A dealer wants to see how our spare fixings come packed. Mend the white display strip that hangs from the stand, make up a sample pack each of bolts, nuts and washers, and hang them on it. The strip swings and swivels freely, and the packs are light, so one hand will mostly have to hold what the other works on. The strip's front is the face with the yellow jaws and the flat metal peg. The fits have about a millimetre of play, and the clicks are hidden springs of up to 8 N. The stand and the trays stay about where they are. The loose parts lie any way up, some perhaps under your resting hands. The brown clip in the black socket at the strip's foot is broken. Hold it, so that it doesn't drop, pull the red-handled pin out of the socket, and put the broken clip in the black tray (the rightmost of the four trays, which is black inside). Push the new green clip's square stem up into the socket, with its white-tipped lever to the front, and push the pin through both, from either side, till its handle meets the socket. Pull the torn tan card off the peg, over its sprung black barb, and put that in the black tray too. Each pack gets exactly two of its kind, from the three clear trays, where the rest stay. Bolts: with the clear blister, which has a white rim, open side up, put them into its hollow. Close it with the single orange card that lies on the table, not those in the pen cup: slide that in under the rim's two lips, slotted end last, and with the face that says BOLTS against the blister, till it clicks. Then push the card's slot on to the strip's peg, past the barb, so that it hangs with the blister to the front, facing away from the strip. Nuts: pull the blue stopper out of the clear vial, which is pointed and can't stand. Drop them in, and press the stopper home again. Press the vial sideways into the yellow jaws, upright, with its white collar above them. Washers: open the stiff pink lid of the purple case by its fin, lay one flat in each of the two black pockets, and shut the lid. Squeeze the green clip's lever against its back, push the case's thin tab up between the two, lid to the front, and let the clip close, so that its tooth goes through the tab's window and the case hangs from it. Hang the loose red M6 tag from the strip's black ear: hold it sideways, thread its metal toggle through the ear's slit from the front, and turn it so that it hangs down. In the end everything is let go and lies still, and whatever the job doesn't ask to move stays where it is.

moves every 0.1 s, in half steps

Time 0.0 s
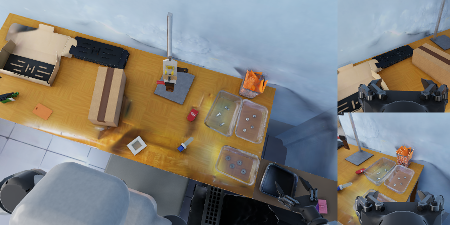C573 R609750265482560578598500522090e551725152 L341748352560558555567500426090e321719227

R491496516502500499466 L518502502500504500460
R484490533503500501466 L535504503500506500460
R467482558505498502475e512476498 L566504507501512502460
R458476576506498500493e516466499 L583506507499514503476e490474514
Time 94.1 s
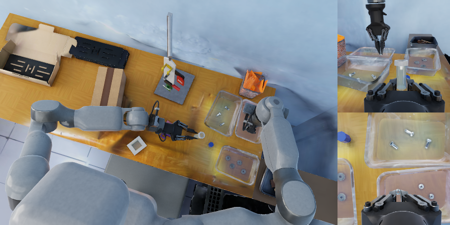C573 R591806323499600499535502594011e589694239 L536798312592536485484500401022e381750318

R440406491506494511490
R411422482508490516490
R397440478509488520490
R391452472509488520490
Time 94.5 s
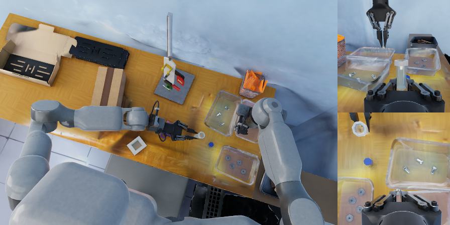C573 R573793319487599502528501596011e590691230 L536798312592536485484500401022e381750318

R391454472509488520490
R391454472507488521490
R393454471507488521490
R405462476507490519490
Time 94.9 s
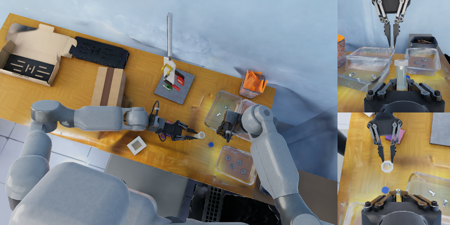C573 R551785313472596505519501598011e591692222 L536798312592536485484500401022e381750318

R416468478506490517490e500494477
R438486485506492511490e500492487
R452500491504494507490
R471512495
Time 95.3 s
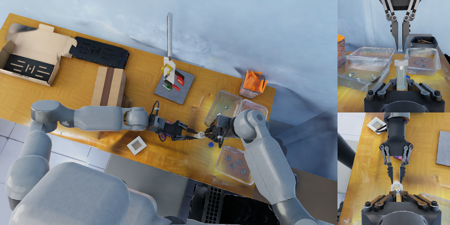C573 R539783311465593507515498599011e591692220 L536798312592536485484500401022e381750318

R485520499
R493518498
R495510498
R497504499
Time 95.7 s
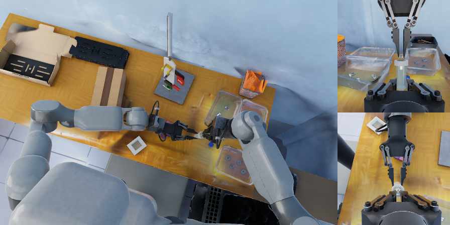C573 R537786311464593507515499599011e591692221 L536798312592536485484500401022e381750318

hold
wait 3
R500498500500500500516
R500498500500500500516
R511488502499502498514
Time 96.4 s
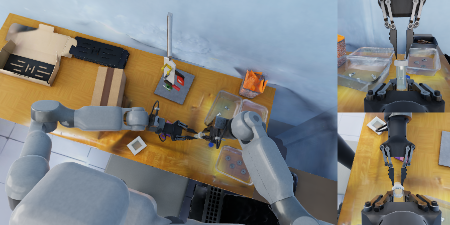C573 R537786311464593506515499599023e591692221 L536798312592536485484500401022e381750318

R522480503499502498505
R551490514499504492500
R575504523498508488500
R598518527497510484500
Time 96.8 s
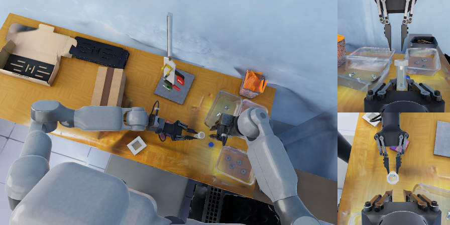C573 R548785313470595506518499598026e591691222 L536798312592536485484500401022e381750318

R612526531494510483500
R617530532494512483500
R617530532493512481500
R616532530493512481500
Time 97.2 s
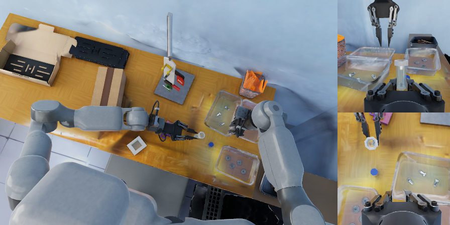C573 R571791319482598504525500597026e590690228 L536798312592536485484500401022e381750318

R617530532493512481500
R617532532493512481500e490486558
R617532532493510481500e486488564
R600534525494508483500
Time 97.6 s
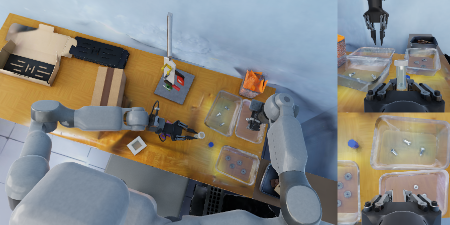C573 R593797325495600501533501595026e589688239 L536798312592536485484500401022e381750318

R582536524495508487500
R548546511496504493500
R525550504499502496500
R506542498
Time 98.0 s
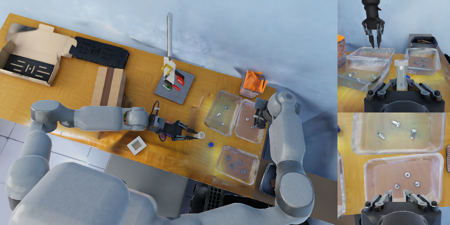C573 R602806328500600500535500594026e587691246 L536798312592536485484500401022e381750318

R503532497
R500518500
R502510499
hold
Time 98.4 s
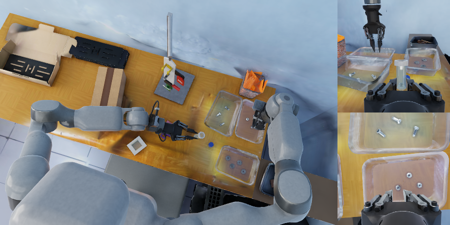C573 R602809328500600500535501594026e587692247 L536798312592536485484500401022e381750318

hold
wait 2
R498512501
R498524501
R497534499
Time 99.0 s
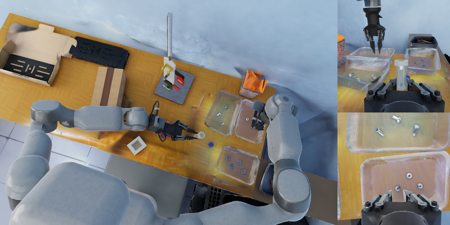C573 R602812328500600500535500594026e586693248 L536798312592536485484500401022e381750318

R500536500
R497528499
R497520499
R500512500
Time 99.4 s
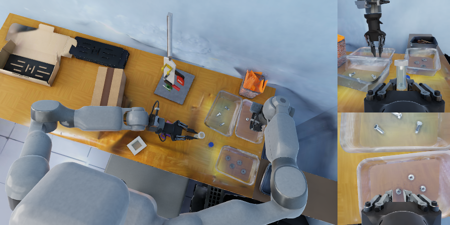C573 R602817328500600500535501594026e586695249 L536798312592536485484500401022e381750318

R501508502
hold
hold
hold
hold
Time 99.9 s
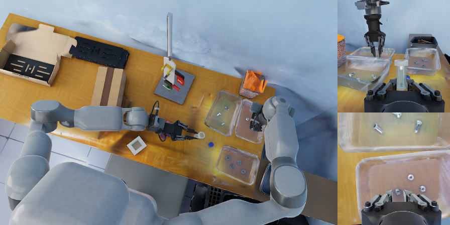C573 R602818328500600500535501594026e586696250 L536798312592536485484500401022e381750318

R499502498500500500474
R499500498500500500474
R499500498498500501483
R500498500500500500490
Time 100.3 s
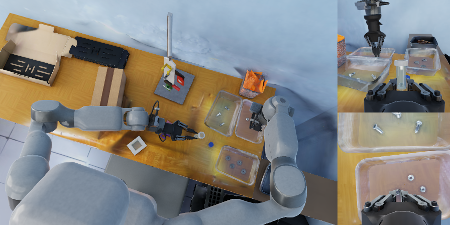C573 R602818328500600500535500594011e586696250 L536798312592536485484500401022e381750318

R500500500500500500490
R501498497500500500490
R501480497
R501460497
R502430499
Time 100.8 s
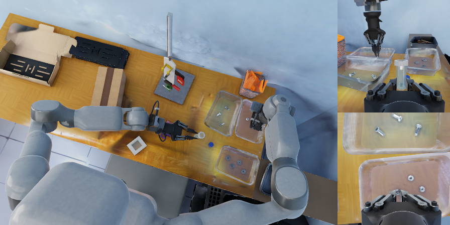C573 R601813328499600499535501594011e586694248 L536798312592536485484500401022e381750318

R499410498
R459404491504498507490
R419410481506494513490
R390430470507490519490
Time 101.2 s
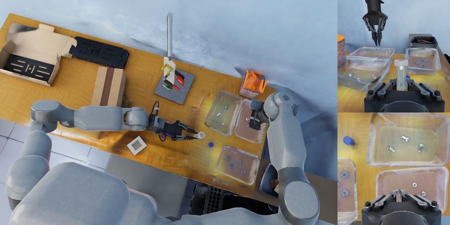C573 R590797325493600501532501595011e588688239 L536798312592536485484500401022e381750318

R381446469507488521490
R378454464507488521490
R375456463507488521490
R375456463507488521490
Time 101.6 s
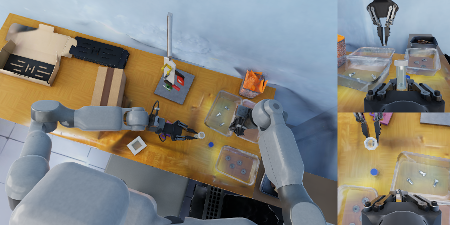C573 R565789318479598504523501597011e590688228 L536798312592536485484500401022e381750318

R375456463507488521490
R390462468507490519490
R406468473505490515490
R428484480504494511490
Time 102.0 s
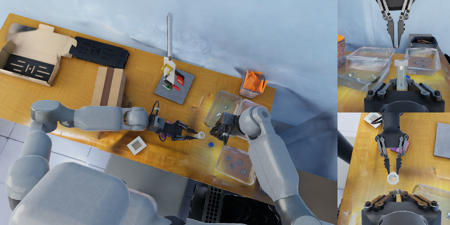C573 R546783312467594505517500599011e591689221 L536798312592536485484500401022e381750318

R440498487505496509490
R466512493
R483520493e499492509
R495518498e499490511
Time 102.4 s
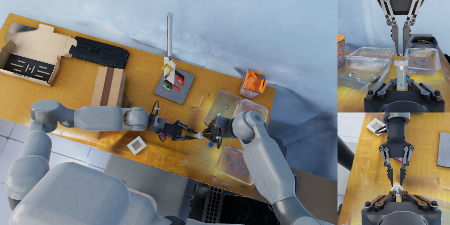C573 R537785311463593507515499599011e591690221 L536798312592536485484500401022e381750318

R497510497
hold
hold
hold
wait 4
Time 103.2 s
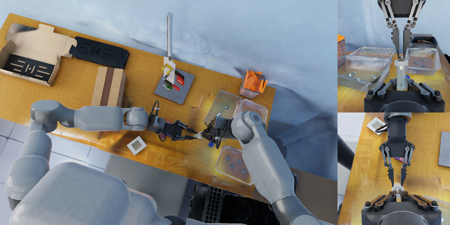C573 R537786311464593507515499599011e591689221 L536798312592536485484500401022e381750318

R500498500499500498534
R502498499499500498534
R511490496499500496528
R525482493498500494510
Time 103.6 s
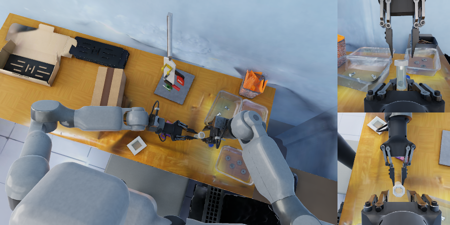C573 R538785310465594505515500599043e591689221 L536798312592536485484500401022e381750318

R551500482495502480500
R573522473495504468500
R559548469495502472500
R542566475495502480500
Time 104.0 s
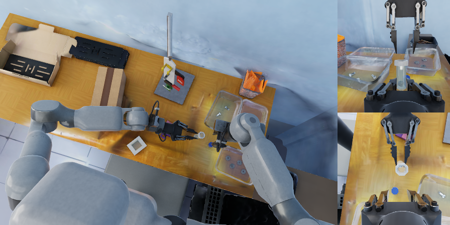C573 R550790306483598504517499599043e591688220 L536798312592536485484500401022e381750318

R524570483496502489500
R505564490
R501546496
R501536496
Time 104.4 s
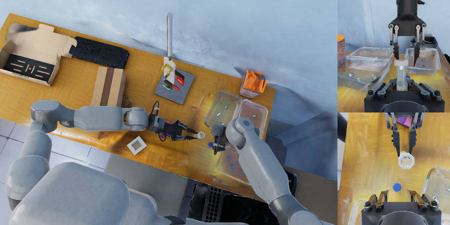C573 R552801305486599503517500599043e591689223 L536798312592536485484500401022e381750318

R501522497
R501514497
R502506499
hold
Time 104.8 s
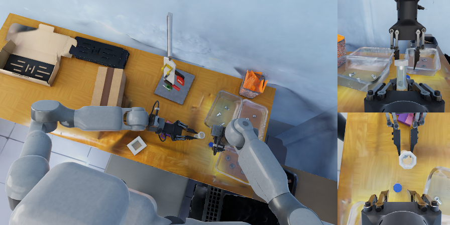C573 R552803304486599502517500599043e591690224 L536798312592536485484500401022e381750318

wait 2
R498516501500498500500
R496528501500496500500
R493538498
R493542498
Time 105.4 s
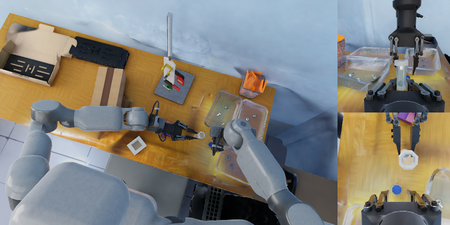C573 R551809305486599503516500599043e591690227 L536798312592536485484500401022e381750318

R494534496
R496526495
R497516499
R497510499
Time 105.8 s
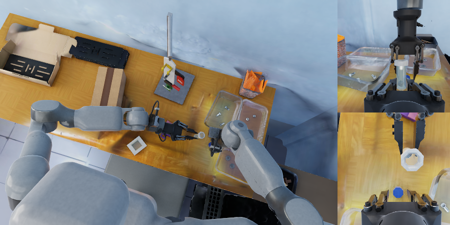C573 R550813305486599502515500599043e590691229 L536798312592536485484500401022e381750318

R500504500
hold
hold
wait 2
R500500500500500500460
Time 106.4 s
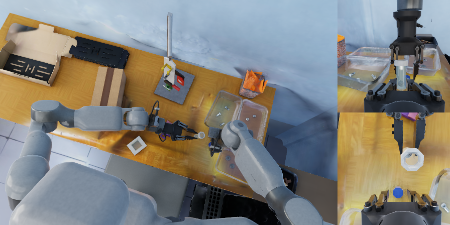C573 R550813305486599502515500599038e590691229 L536798312592536485484500401022e381750318

R500500500500500500460
R500500500500500500468
R500500500500500500480
R500500500500500500480
R500500500500500500480
R500482500
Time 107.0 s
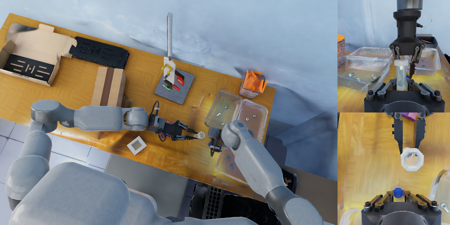C573 R550813304486599502515501599022e590691229 L536798312592536485484500401022e381750318

R500466500
R501438504
R502418506
R501394510
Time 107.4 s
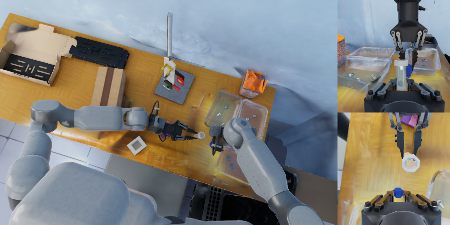C573 R550801303486599500515502599022e591689224 L536798312592536485484500401022e381750318

R501378510
R493382517507500508490
R484394522508500518490
R473442526508504529490
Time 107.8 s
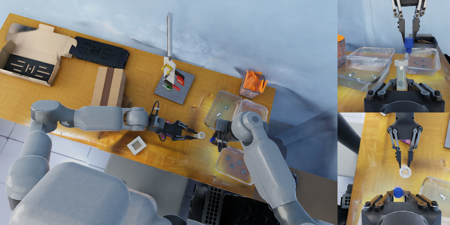C573 R547781305476597502514501599022e590688218 L536798312592536485484500401022e381750318

R469482532510504537490
R473506520507504533490
R479508513503504527490
R484504510502502518490
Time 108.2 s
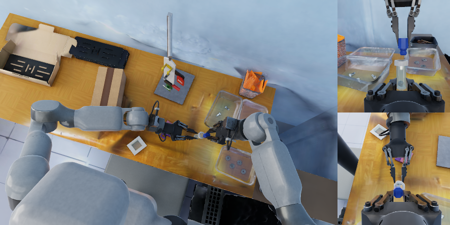C573 R541780309456590507516500599022e591690216 L536798312592536485484500401022e381750318

R491504510502502512490
R494502506503502508490
R497502503
hold
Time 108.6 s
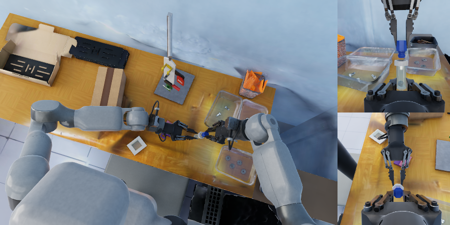C573 R539781310452587508517500599022e591691216 L536798312592536485484500401022e381750318

hold
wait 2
R498500501501500510490
R496504501502500518490
R503512501499502511490
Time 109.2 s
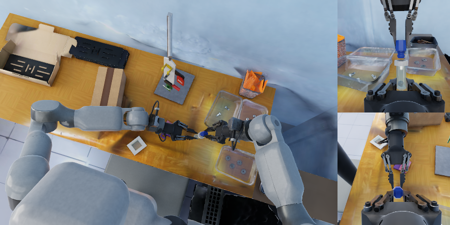C573 R538781311446584510516499599022e591691216 L536798312592536485484500401022e381750318

R502516499
R496514499
R496514499
R496514499
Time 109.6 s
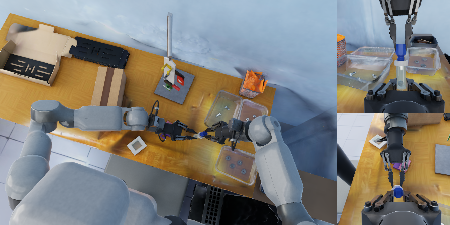C573 R538783311446583510517500599022e591692217 L535799312592537485484500401022e381750318

R493516498
R493516498 L502496499
R493516498 L502494499
R494512496 L503492497
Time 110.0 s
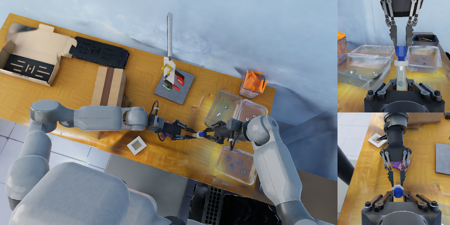C573 R538785312446583510517500598022e591692218 L535799313592537485484500401022e380750318

R496508495 L504490494
R497502499 L503494497
hold
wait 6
R499500498500500500524
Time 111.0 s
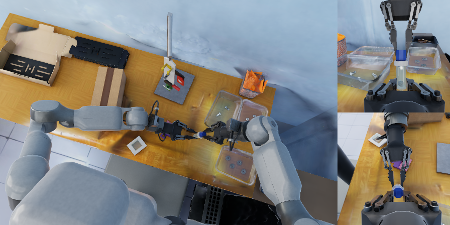C573 R537786311446583509517500599022e591692218 L535799312592537485484500401022e381750318

R499498498500500500524
R509484497500500500520
R520470497500500500506 L498506505
R527442510504504505500 L496506506
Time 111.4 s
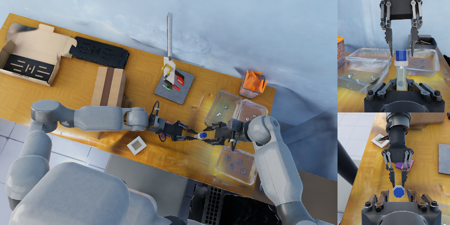C573 R538782310444583508516501599043e591692217 L536797311592536484483500401022e381750318

R528422520507508508500 L498506505
R507404546512518517500 L489492512502494499490
R486394564515524526500 L479480520502488499490
R476392572517524530500 L465460527502478495490
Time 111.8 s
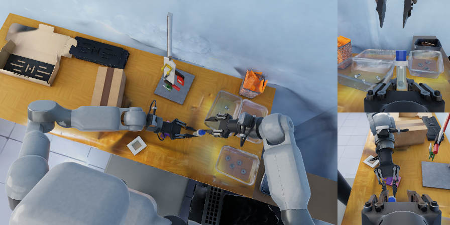C573 R537766317436574518525498597043e591692213 L534795314593535489487502401022e378749318

R476394572517524530500 L457446528503472490490
R473396570517524530500 L445428532504466488490
R471396569517524530500 L439414538506462487490
R468396568515524531500 L435408537506462485490e432514443
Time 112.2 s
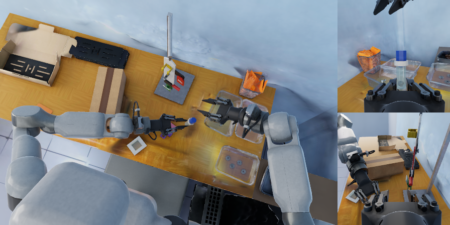C573 R530743334425553540545495589043e590692211 L523778325595526517516506402022e364749310

R468396566515522531500 L436408537506462485490e443520439
R471410558514520527500 L436410541506460485490
R473428550512516523500 L436408541507460485490
R469452540510512516500 L435410539508460487490
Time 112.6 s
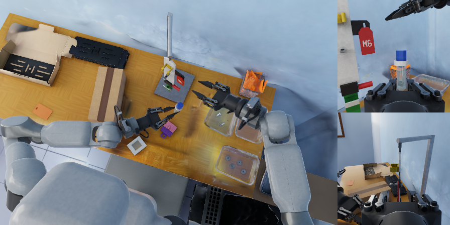C573 R524726346424534555557497582043e590692212 L509760335588514546545508411022e356752301

R470470536506508511500 L435412539506460487490e488526460
R472488522502502506500 L436410541506460485490e500534458
R478500516 L437410543506460485490
R487504511 L447420537506466487490
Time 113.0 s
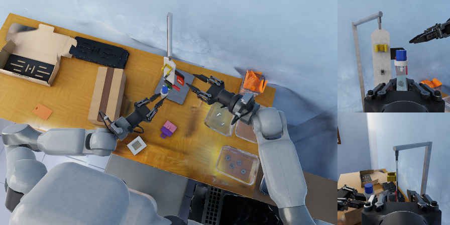C573 R519723350423530557559498581043e591691215 L496741344571504570570506428022e356757295

R492502507 L457430534507470489490
R497500503 L474454534504478492490
L488468534502484495490e532522500
L502486529501492497490
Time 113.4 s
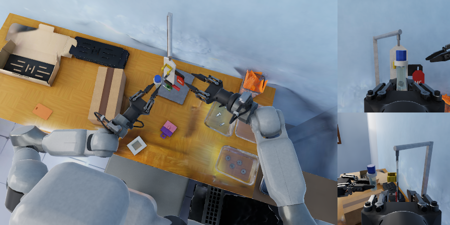C573 R518724351423530557559498581043e591691217 L492732350561498579579504439022e362761295

L510498524
L508504518
L505502513
L500502506
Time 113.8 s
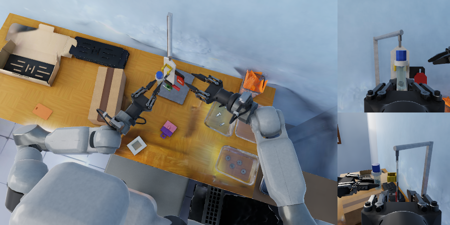C573 R518724351423530557559498581043e591691217 L493731353561498580580503439022e364762296

L499504504e499494509
L499504503e499494509
L499504503
L499506503
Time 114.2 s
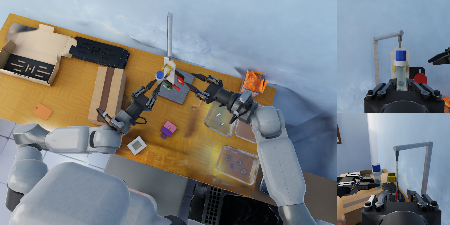C573 R518724351423530557559498581043e591691217 L493731353561498580580503439022e364761297

L499506503
L499506503
L498504501
L498504501
hold
L499504503
L499504503
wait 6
R492504507500500500481 L505500509499498503490
R482508515500500500481 L510500518
